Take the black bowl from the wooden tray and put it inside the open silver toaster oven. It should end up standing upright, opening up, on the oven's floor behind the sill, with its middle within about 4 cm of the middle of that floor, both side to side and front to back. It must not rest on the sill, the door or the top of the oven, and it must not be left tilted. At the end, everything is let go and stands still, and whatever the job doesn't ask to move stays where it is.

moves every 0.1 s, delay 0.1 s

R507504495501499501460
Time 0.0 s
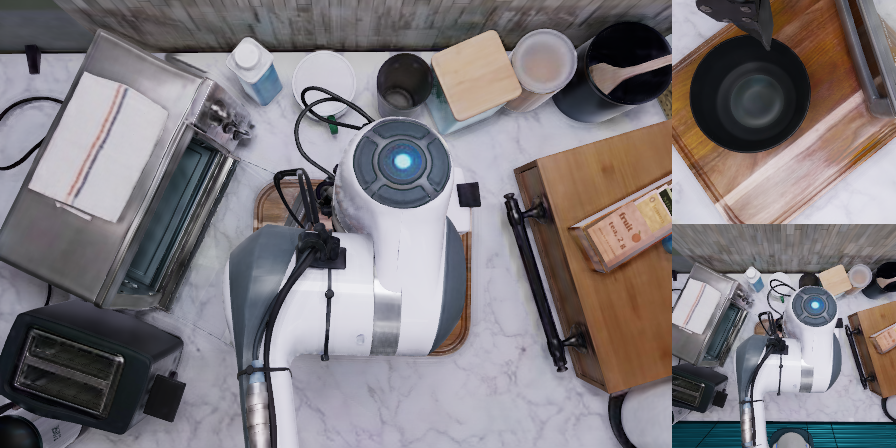C588 R507694255496600491576497435087e508598145

R514509489502497502460
R529517479505494504460
R541523469508492506470
R549527459510491508486
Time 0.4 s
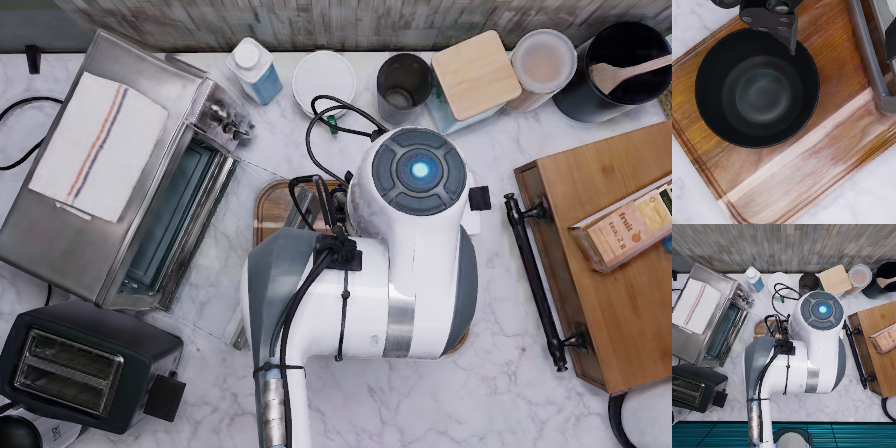C588 R514700252495600492579499438047e509597142

R550529451511490510500
R548532449512489511500
R546534450513489511500
R540537454513489510500
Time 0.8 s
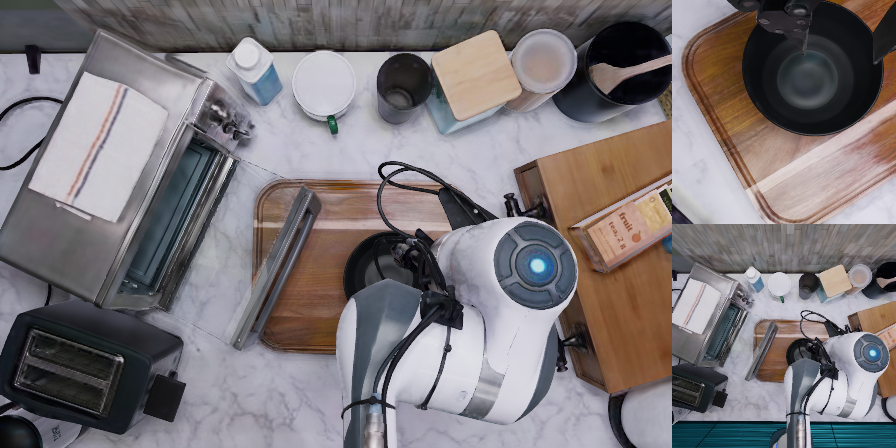C588 R533711239487599500585511448043e512596133

R536539459512490509500
R526538468511491508500
R518537476509493507500
R508529487507496504500
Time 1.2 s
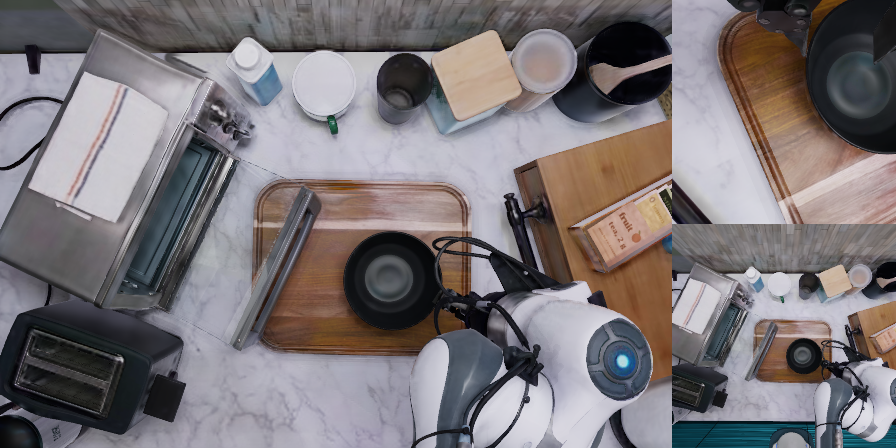C588 R544724227478597507588523458043e515596128

R501524496505498502500
R498515502503499501500
R498508504
R498503505
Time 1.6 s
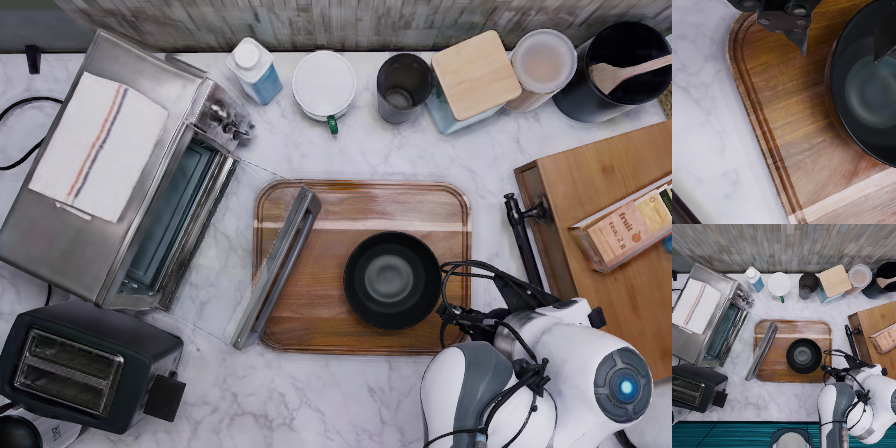C588 R545730225477597508588524459043e516596128

R498501506
R498500506
R498500505
R498500504
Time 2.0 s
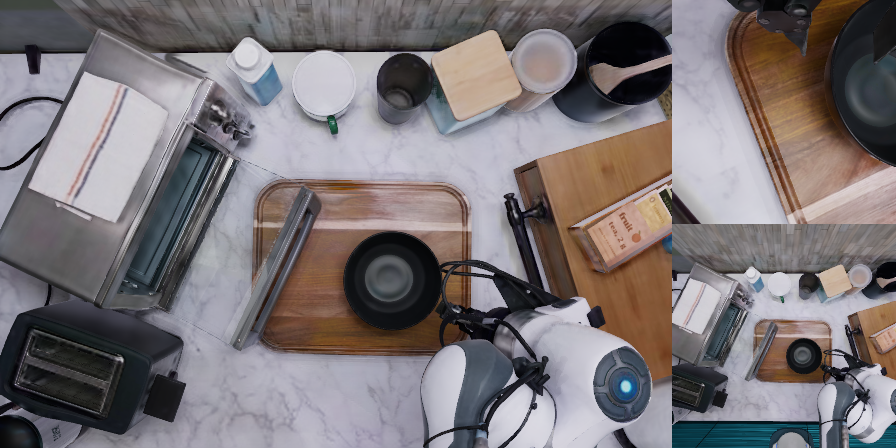C588 R545730225477597509588525460043e516596129

R498500504
R498500504
R498500504
R498500504
R499501503
R499501502
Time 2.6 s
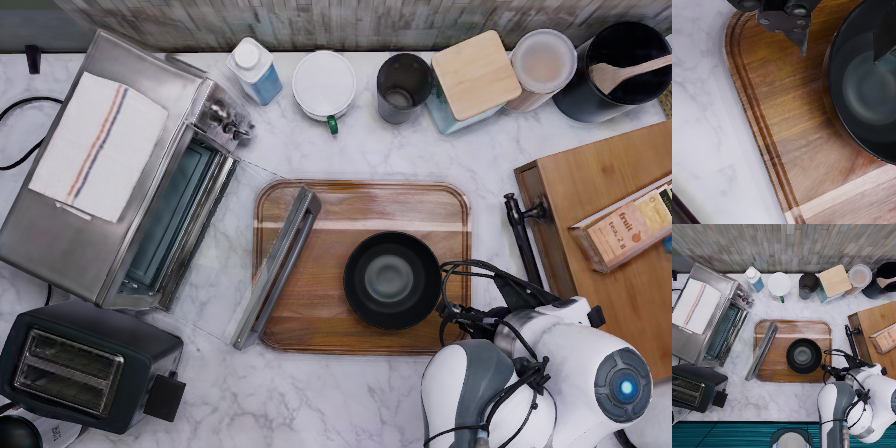C588 R545730226477597510588526460043e516596129

hold
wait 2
R497511501
R496521502
R493534502
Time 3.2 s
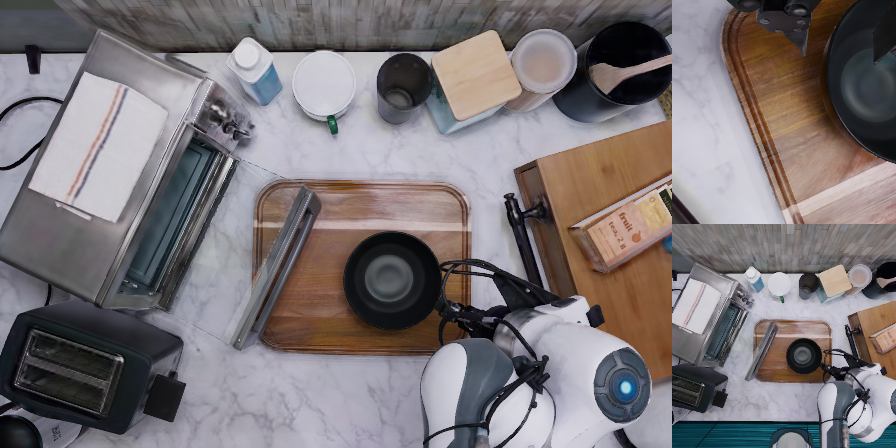C588 R544731227476596511588526460043e516596131

R491543502
R491544503
R492541503
R494532503
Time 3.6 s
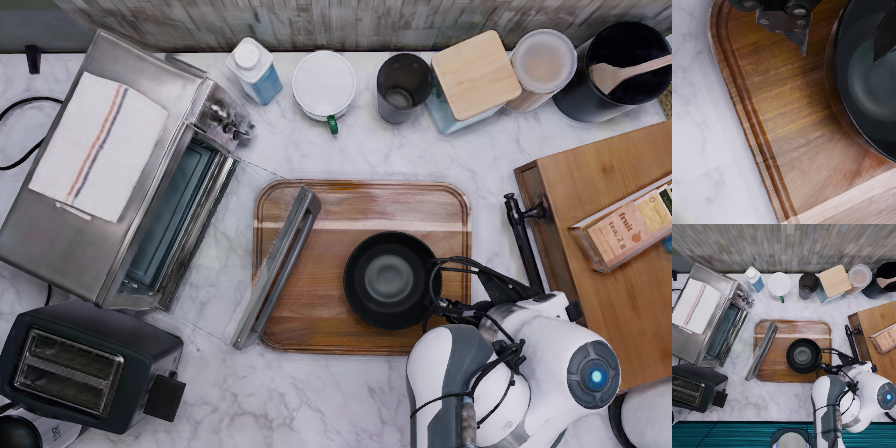C588 R542743227476596511588526460043e516597139

R495524502
R497513502
R498504502
R499498502
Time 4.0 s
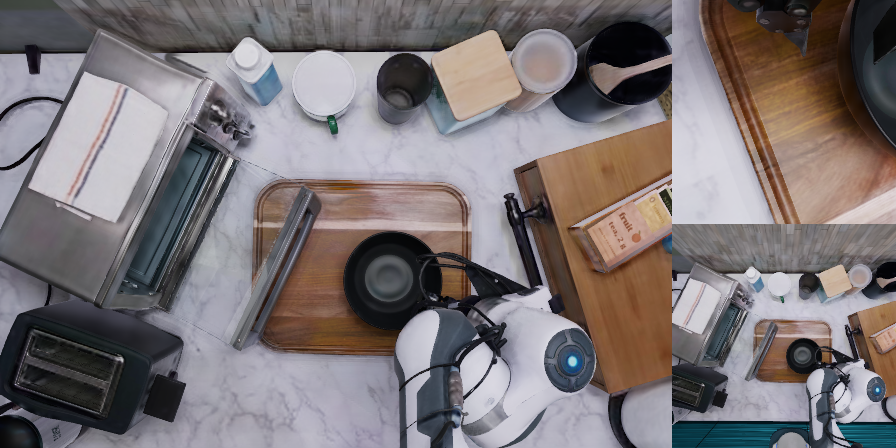C588 R541750227477597510588525460043e516599146

R499496503
R499496503
R499496503
R499496503
R499496502
R499496502
R499496502
R498497502
R498497501
R498497501
R499497501
R499497501
R499497501
R499497501
R499497501
R499497501
R499497501
R499497500
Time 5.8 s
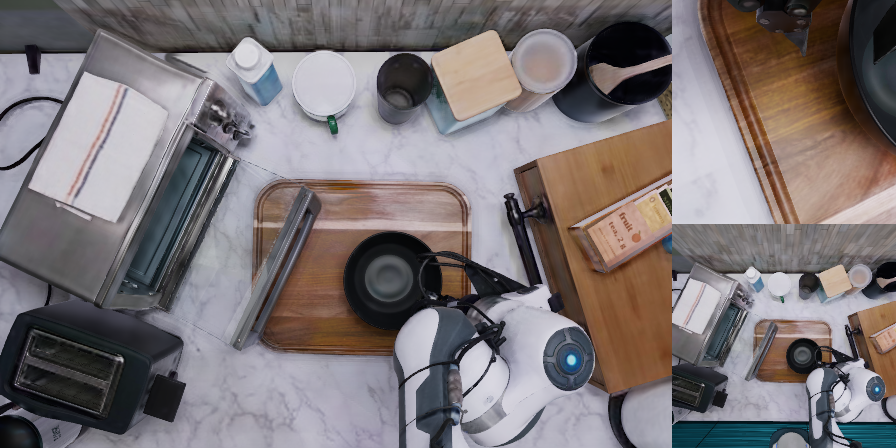C588 R541750228477597510588525460043e516599146

R499498499
R499498499
R499498498
R499498498
R499498498500500501460
R499499498500500501460
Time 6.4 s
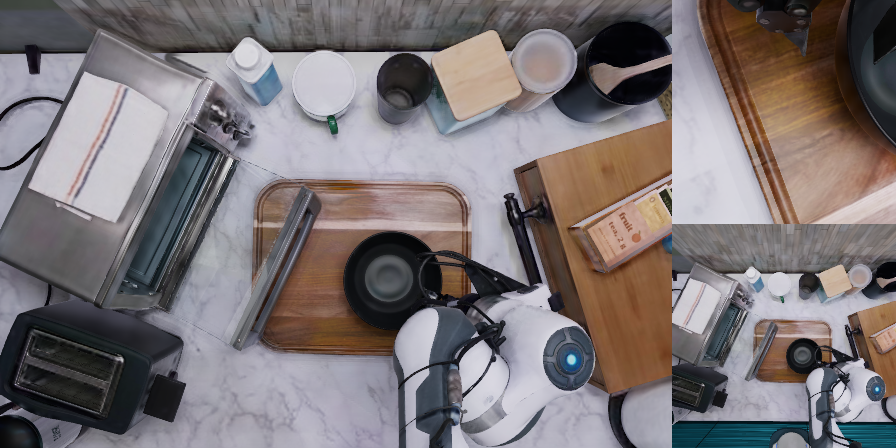C588 R541750228477597510588525460042e516599146

R499499498500500501460
R499499498500500500473
R500499498500500500488
R500499498
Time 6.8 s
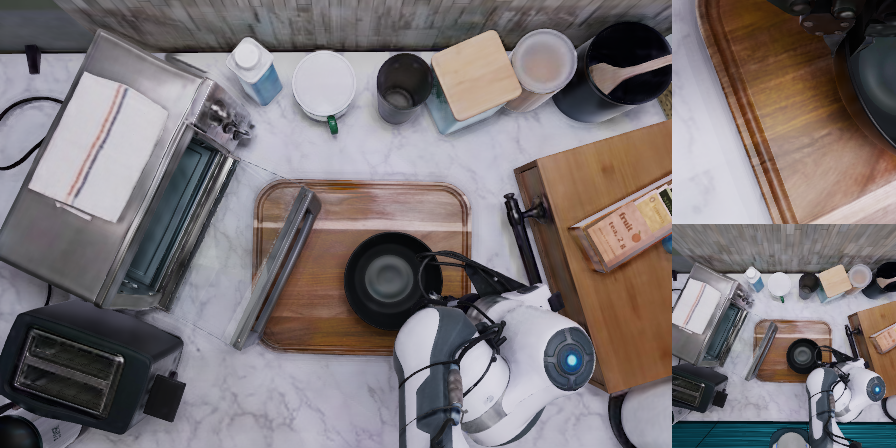C588 R540750229477597511588526460004e516599145

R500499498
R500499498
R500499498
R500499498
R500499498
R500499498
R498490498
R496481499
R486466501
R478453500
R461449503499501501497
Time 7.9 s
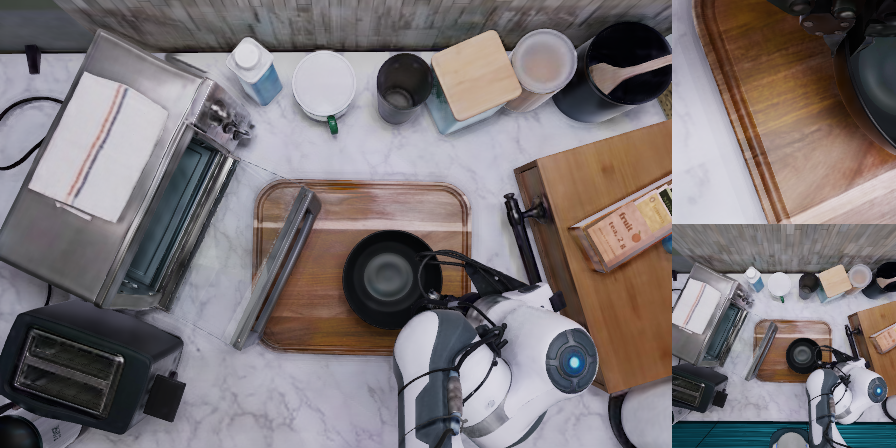C588 R537742230476596512588527461004e515597138

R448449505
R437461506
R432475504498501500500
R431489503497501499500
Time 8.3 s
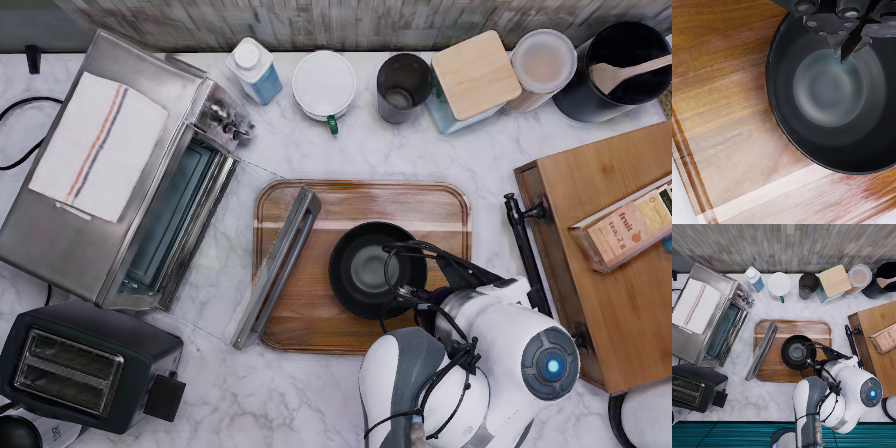C588 R520728235473595514587530462000e513596129

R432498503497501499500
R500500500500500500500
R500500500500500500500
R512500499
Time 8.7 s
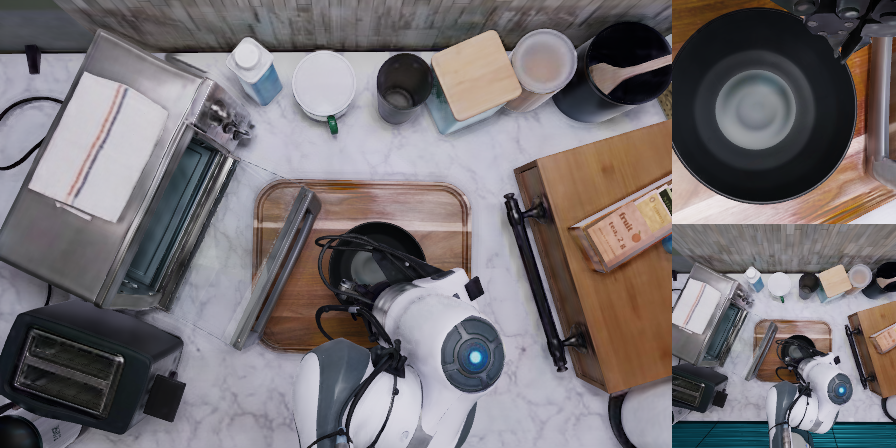C588 R508727235473595513588530463000e512595126

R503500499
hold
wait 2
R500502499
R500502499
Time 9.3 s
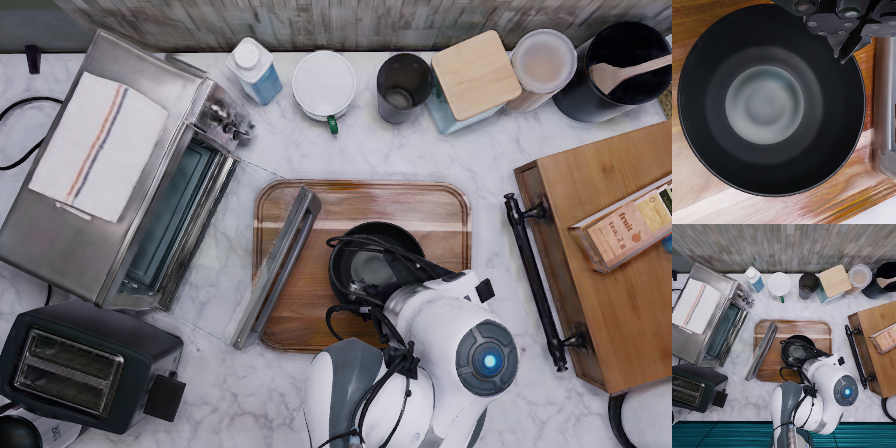C588 R508726236473595513588530463000e512595126

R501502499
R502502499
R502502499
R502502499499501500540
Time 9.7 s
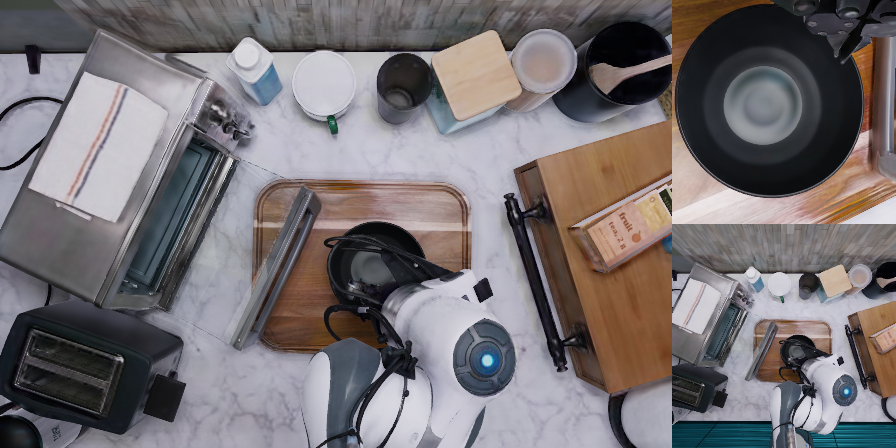C588 R508726236473595513588530463000e512595126

R502502499499501500540
R501501499499501500540
R500501499499500500530
R500501499499500500517
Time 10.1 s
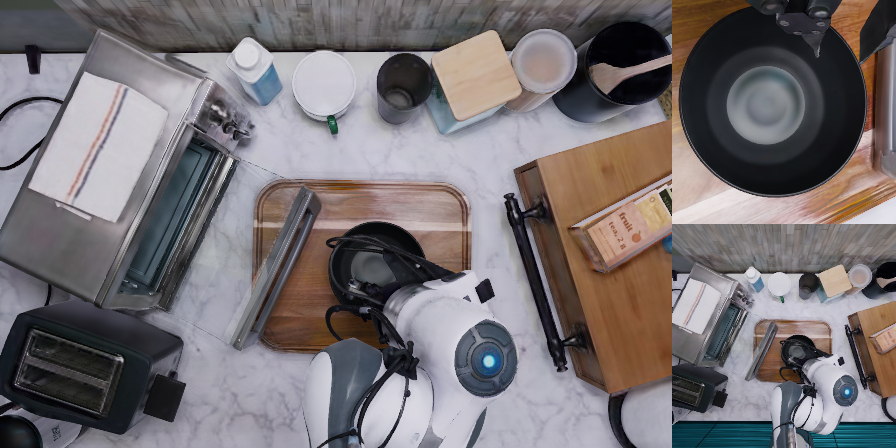C588 R509727235473595513588530463038e512595126

R500501499499500500505
hold
hold
hold
hold
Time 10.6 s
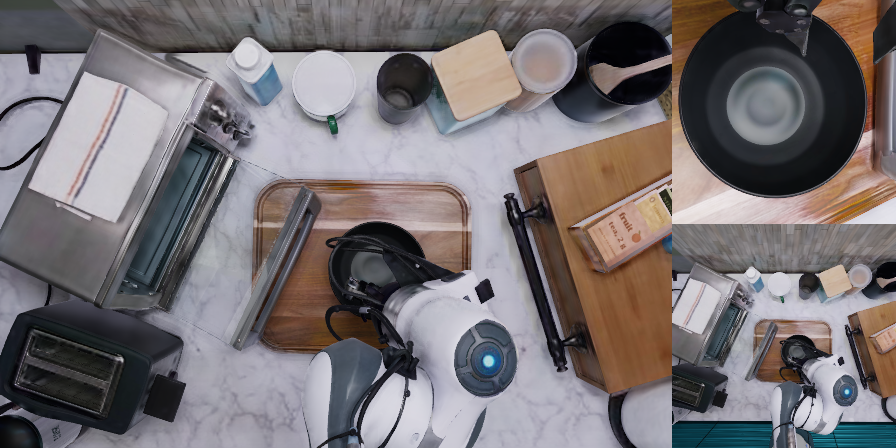C588 R509727235473595513588530463042e512595126

hold
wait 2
R511504499
R522508498499501499500
R539514495499501498500
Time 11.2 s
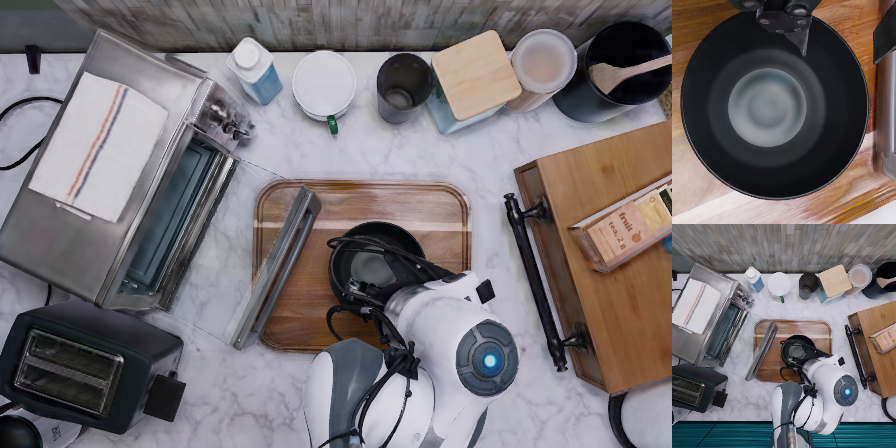C588 R510727235473595513587530461042e512595126

R552519492498500497500
R561524490497500496500
R565527490497499495500
R555532495498498496500
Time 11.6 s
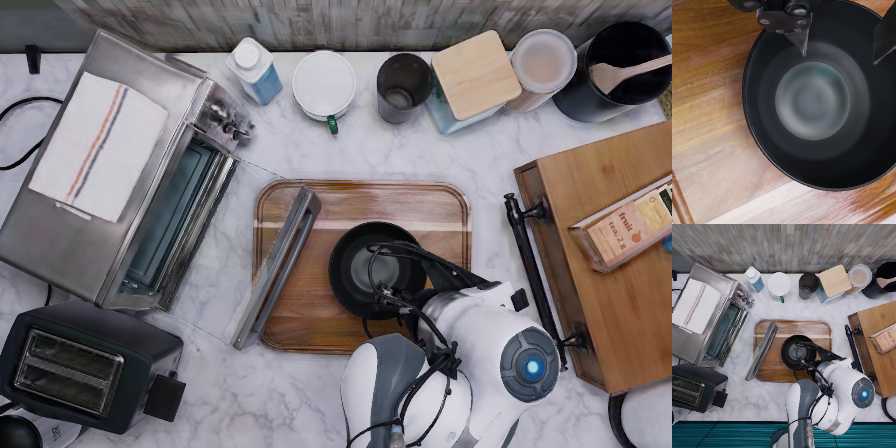C588 R525732231474596512586529458042e513596130

R546537500499498496500
R527541506499498496500
R512543510500498497500
R503537512
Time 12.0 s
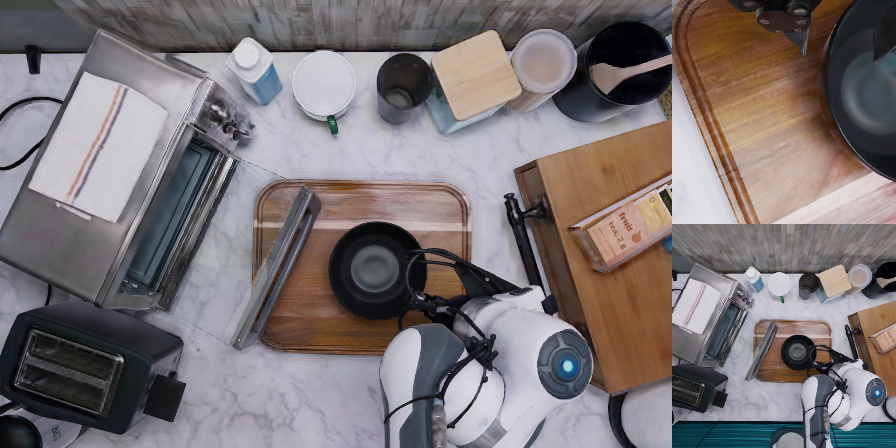C588 R534742229475596510587527458042e515597138

R500531513
R500519513
R501510512502498498500
R502504511502498498500
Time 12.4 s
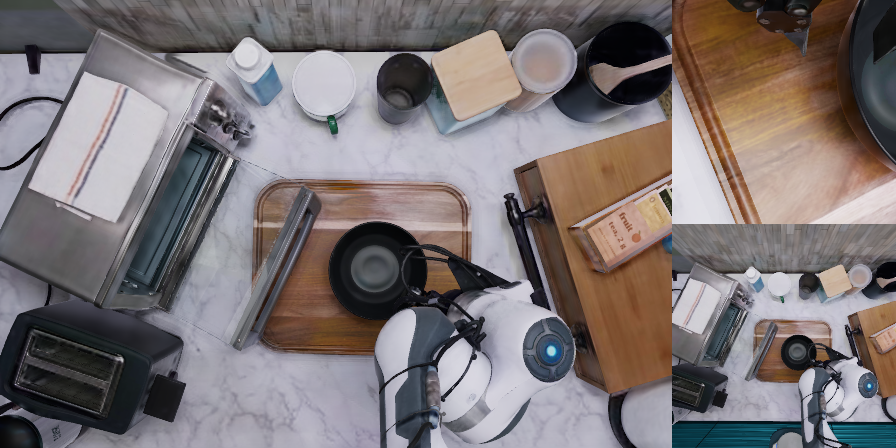C588 R534749229476597508587525458042e515598145

R502501510503499499500
R502501510503499499500
R502501509502499499500
R502501509502498498500
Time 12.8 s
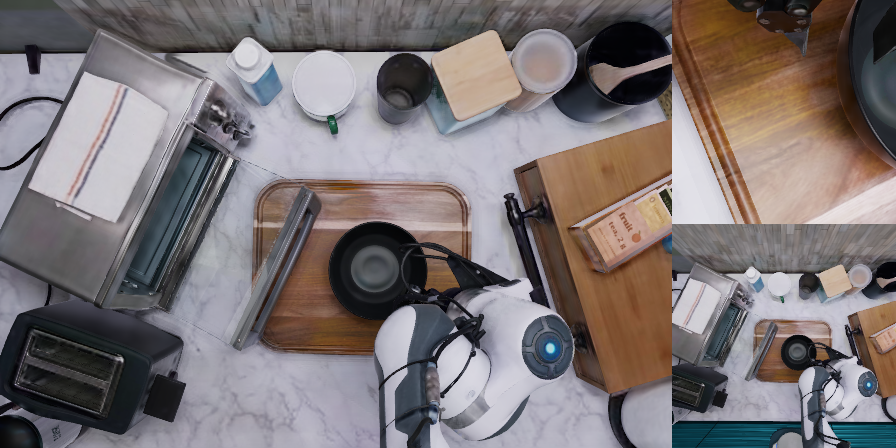C588 R533749230476597509587526458042e515598146

R502501508502498498500
R502502508502498498500
R502502508502498498500
R502502508502498498500
R502502508502498498500
R502502508502498498500
R502502506
R502502504
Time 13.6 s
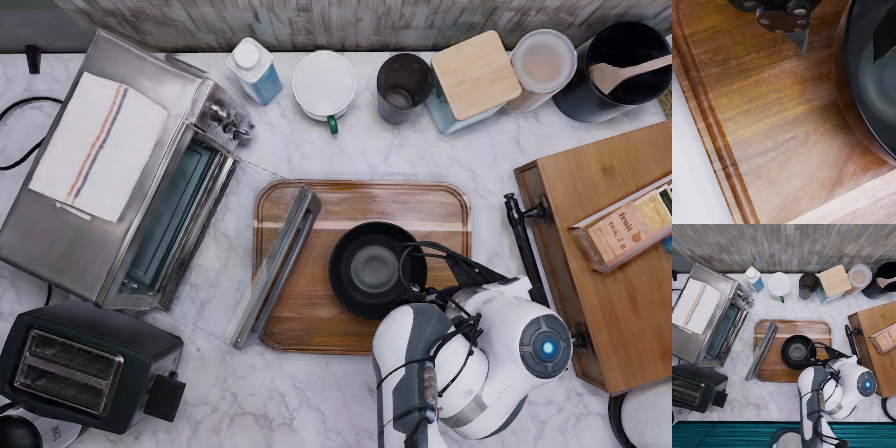C588 R533749231477597510588525460042e515599146

R503502502
R503502501
R503501501
R503501501
R502501501
R502501501
R502501501
R502501501
R502501501
R502501501
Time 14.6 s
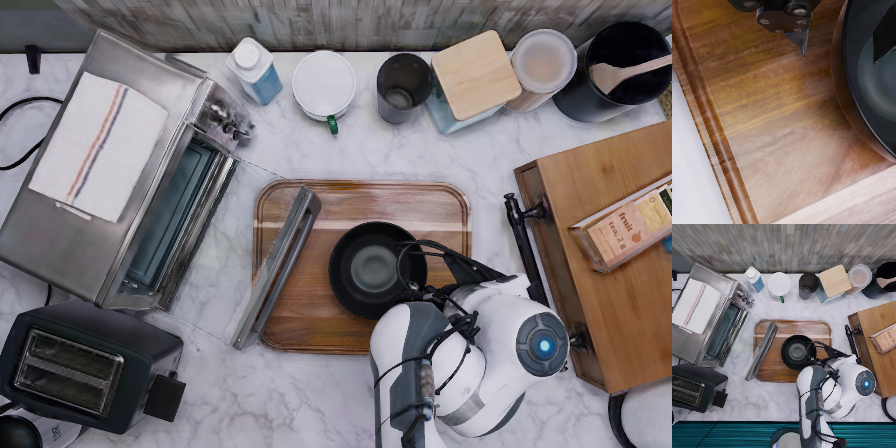C588 R534749232477597510588525460042e514599146

hold
hold
hold
hold
